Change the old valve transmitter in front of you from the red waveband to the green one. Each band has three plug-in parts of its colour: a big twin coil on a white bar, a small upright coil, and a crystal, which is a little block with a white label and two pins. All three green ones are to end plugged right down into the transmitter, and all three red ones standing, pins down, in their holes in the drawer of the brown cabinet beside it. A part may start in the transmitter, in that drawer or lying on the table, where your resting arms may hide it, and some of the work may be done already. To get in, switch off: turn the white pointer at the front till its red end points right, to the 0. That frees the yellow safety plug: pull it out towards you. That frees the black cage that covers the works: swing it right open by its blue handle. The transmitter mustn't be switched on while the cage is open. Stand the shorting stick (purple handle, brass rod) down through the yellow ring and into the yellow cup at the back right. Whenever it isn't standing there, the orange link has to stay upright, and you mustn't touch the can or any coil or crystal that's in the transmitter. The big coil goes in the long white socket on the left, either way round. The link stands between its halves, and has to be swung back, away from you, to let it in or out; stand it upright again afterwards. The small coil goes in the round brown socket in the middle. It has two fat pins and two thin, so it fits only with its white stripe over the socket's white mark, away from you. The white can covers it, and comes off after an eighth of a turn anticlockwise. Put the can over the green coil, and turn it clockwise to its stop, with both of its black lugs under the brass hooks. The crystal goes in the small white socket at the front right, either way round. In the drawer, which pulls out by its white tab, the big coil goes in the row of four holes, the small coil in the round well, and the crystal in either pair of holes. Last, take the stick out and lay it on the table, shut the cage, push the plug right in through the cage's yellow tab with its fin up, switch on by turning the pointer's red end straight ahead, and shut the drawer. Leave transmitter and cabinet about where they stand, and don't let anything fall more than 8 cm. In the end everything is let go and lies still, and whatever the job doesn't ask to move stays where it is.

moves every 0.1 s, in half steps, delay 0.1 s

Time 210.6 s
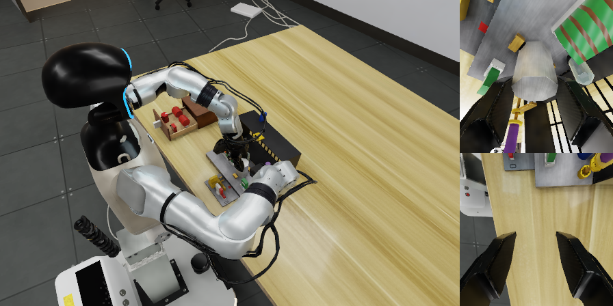C549 R522669352484596522585502553044e503615306 L512684393525597491526502597048e468617412

L501496504
L501496504
L501496504
L501496504
L498482506
L494470506
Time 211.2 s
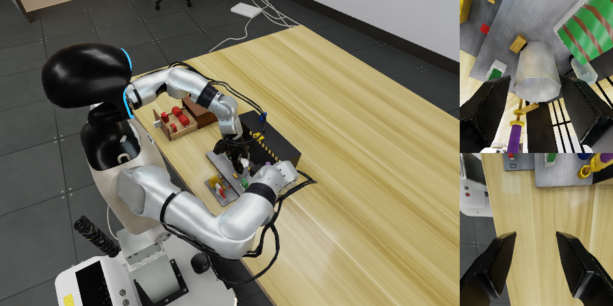C549 R522669352484596522585502553044e503615306 L512683393525597492526501596049e468616412

L489456502
L484450497
L484452497
L485458495
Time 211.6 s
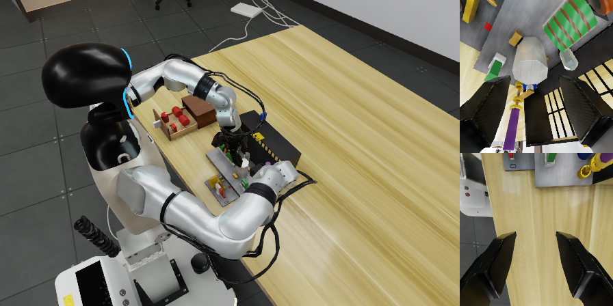C549 R522669352484596522585502553044e503615306 L511675395525596493526500597049e466612414

L489474494
L494488494
L498496495
L499498497
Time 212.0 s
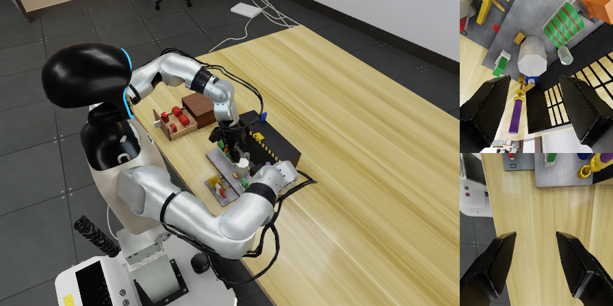C549 R522669352484596522585502553044e503615306 L510672395525597493526500596049e465609415

L499498496
L501498496
L501498496
L501496496
L501498498
L501498498
L501498498
hold
L501498498
R509498524513508505500 L501496498
R515496548524516510500
R527490581543526517500 L499498496
R534484598552532520500 L499498496
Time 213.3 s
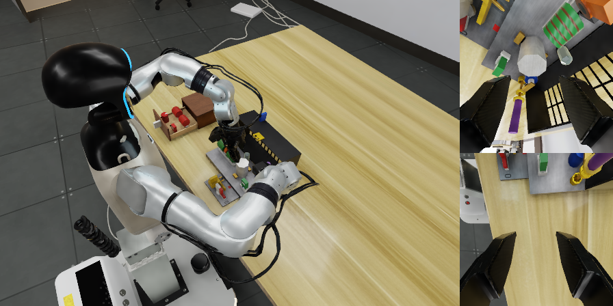C549 R524670358481592533588501547044e504618308 L510672395525597493526500596049e465609415

R535482595554534521492 L499498496
R534480586551532518492
R528482565540524514492
R521482554532518511500
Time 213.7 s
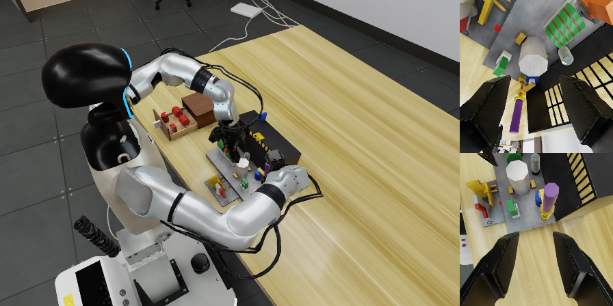C549 R529669373480577561595501530035e506623312 L510672395524597492526501597049e465609415

R515486531520510505500
R507490515510506501500
R502492507
R500494506
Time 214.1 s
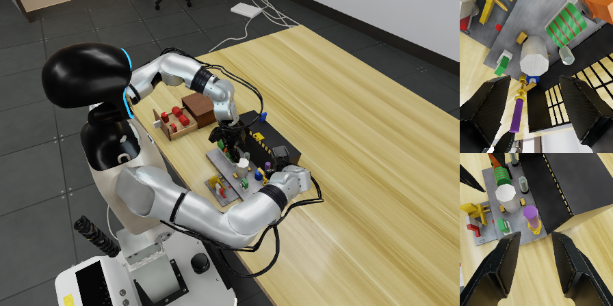C549 R531668376482572567597501525034e506625314 L510672394524597492526501597049e465609415

R498494506
R499494504
R499494504
R499494504
R499494504
R499494504
R499494504
R499494504
R501494504
R499496504
R499496502
R501496503
R495508513502500501494
R492518523502500501494
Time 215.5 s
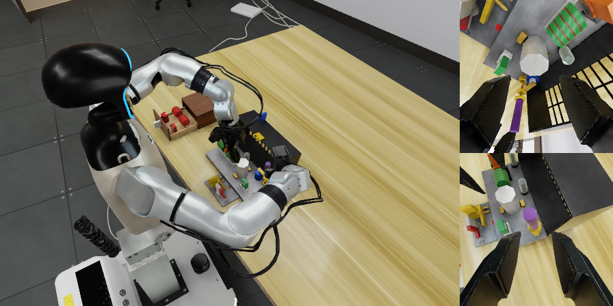C549 R531668377482571568597501525031e506626315 L510672394525597492526501597049e465609415

R490522528
R496518518
R497516514
R498516512
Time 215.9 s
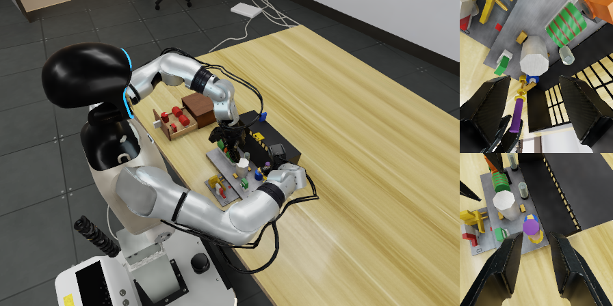C549 R529671381481570569597502525028e507628317 L510672394525597492526501597049e465609415

R495514513
R498514512
R498514512
R497514514
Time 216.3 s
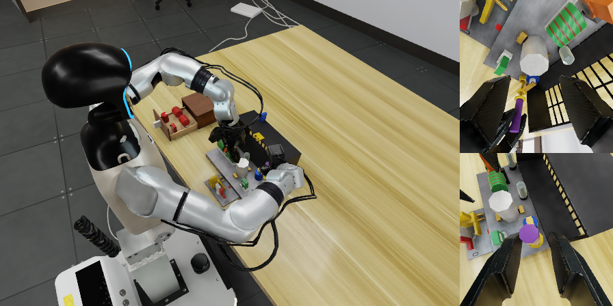C549 R529673383481570569597502525028e507629319 L510672394525597492526501597049e465609415

R497510509
R498506506500498500473
R499504502500498500473
R497502501498498499486
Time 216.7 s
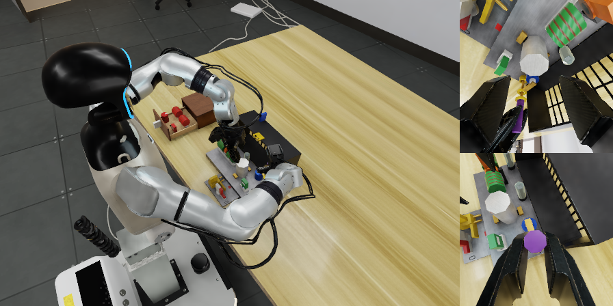C549 R529674384481570569597502525014e507630320 L510672394525597492526501597049e465609415

R497502501499498497487
R497502501499498497487
R497502501498498499487
hold
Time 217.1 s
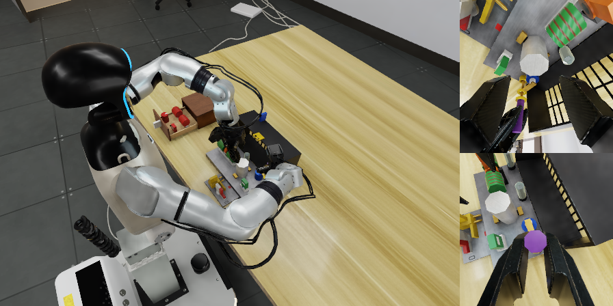C549 R529674384481570569597501525014e507630320 L510672394525597492526501597049e465609415

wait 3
R500490500
R500478500500500500490
R500468500
R502462501
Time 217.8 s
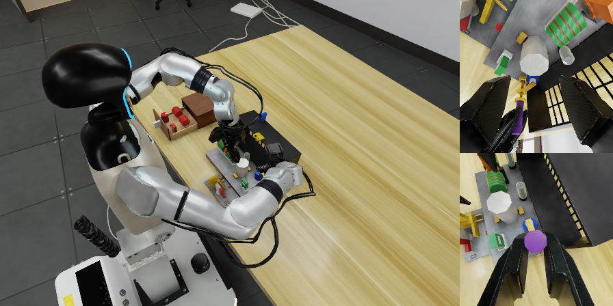C549 R528672384481571568597501526014e507628320 L510672394525597492526501597049e465609415

R502452501
R502442501
R502436501
R499436502
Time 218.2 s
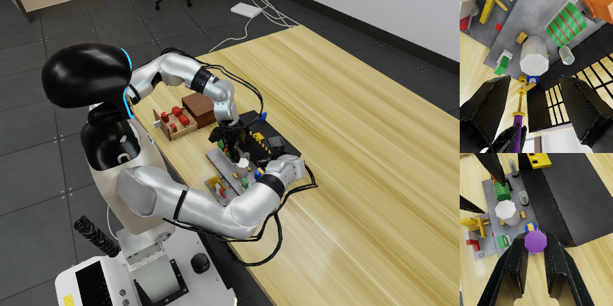C549 R529664384481571567597501526014e508624318 L510672394525597492526501597049e465609415

R506458487491496489490
R509478475483488477490
R515504463467480461490
R519518458459474452490
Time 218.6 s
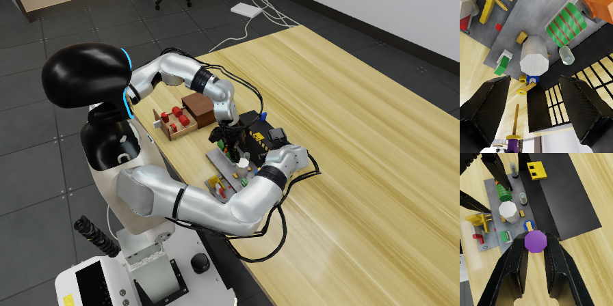C549 R530659380487579560595493531014e508619318 L510672394525597492526501597049e465609415

R519532458453468446490
R519542458451464445490
R515550463451460447490
R514554467453458448490
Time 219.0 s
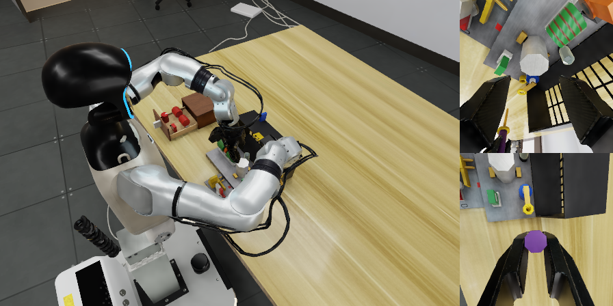C549 R533666373504594534581477553014e508616319 L510672394525597492526501597049e465609415

R512556470453456448490
R514554471454454448490
R516552472454452450490
R517552470454450450490
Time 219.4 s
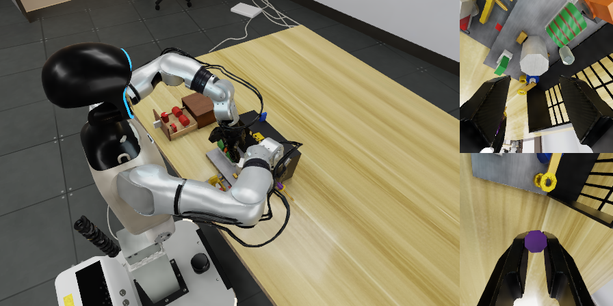C549 R534676368525596511555476580014e509617322 L510672394525597492526501597049e465609415

R515548469456448451490
R516546467458446451490
R515538469462450457490
R513534475466454463490
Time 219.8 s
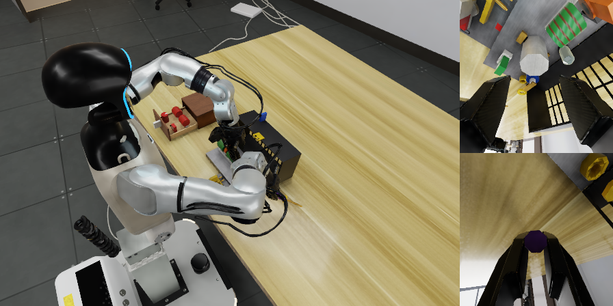C549 R536684363549587499522488597014e509619325 L510672394525597492526501597049e465609415

R510528478472464471490e499522504
R507524481476468477490e497522501
R504522489486482485490
R504522495494490492490
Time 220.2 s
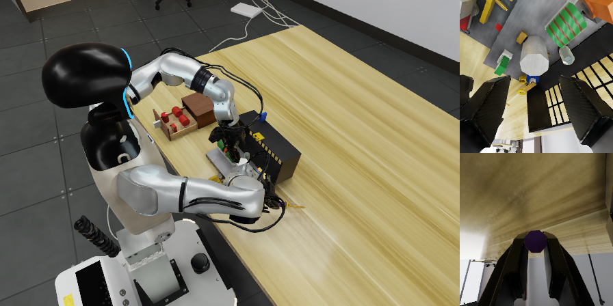C549 R537689360561579499503500600014e509623327 L510672394525597492526501597049e465609415

R503518497
R505506498
hold
hold
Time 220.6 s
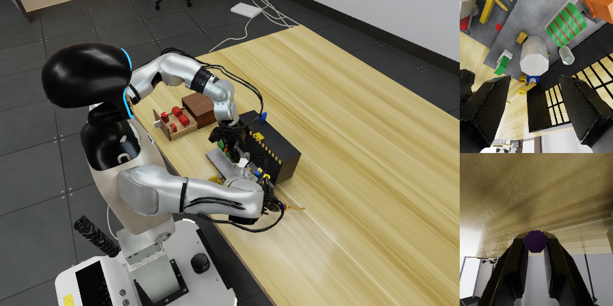C549 R538691360561579498502500600014e509624327 L510672394525597492526501597049e465609415

hold
R501510498
R501516498
R501520498
R502516501
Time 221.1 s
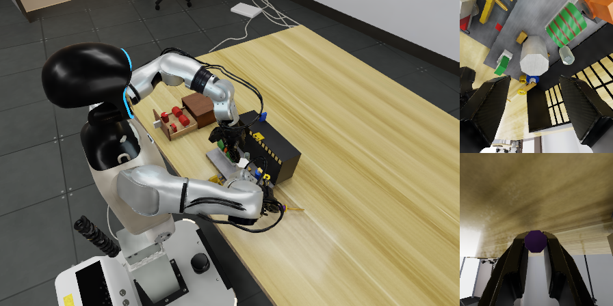C549 R537693359562579499502500600014e508626327 L510672394525597492526501597049e465609415

R502512501
R503512499
R503514499
R501512498
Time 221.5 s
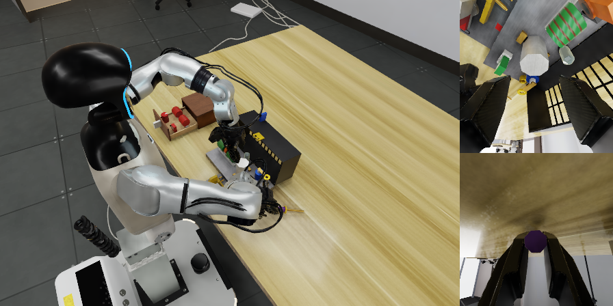C549 R538695360562579499502500600014e508627328 L510672394525597492526501597049e465609415

R501506498
hold
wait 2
R500502500498500499515 L502478524499482496500
R500502500498500499515 L504454548499466489500
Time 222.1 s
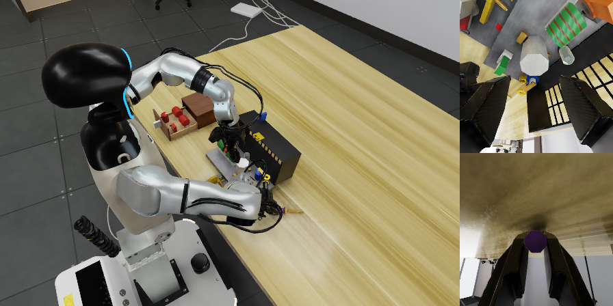C549 R538696360562579499502500600015e508628328 L510671396525596493524501597049e464608416

R492490499498500499512 L517432572498446480500
R484480499 L528426579498436474500
R464456500 L544438587502430469493
R451440500 L553454590505428466493
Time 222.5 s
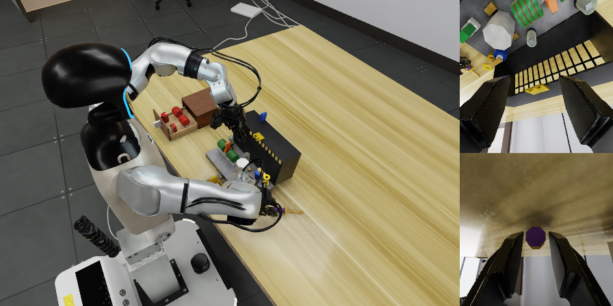C549 R535693359562578498502501600027e508626328 L514659411540592507487498599047e459605420

R449442499 L555478585507432468489
R453454501 L551492585506436470493
R491462489506500494500 L541502565504450476494
R523464476512500483500 L535504550505462480500
